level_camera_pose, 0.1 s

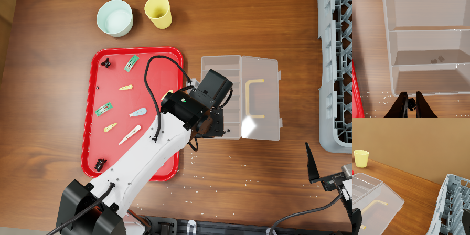R 201 663 77, -29 2 96, 93 -22 29, 94. L -65 765 132, 6 100 7, 100 -5 -4, 10. Camera 869, -18 96 20, 98 18 0
R550666269471502596593478529094 L484691283506600507600495496010

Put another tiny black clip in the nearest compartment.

L488691284508599509600493497007
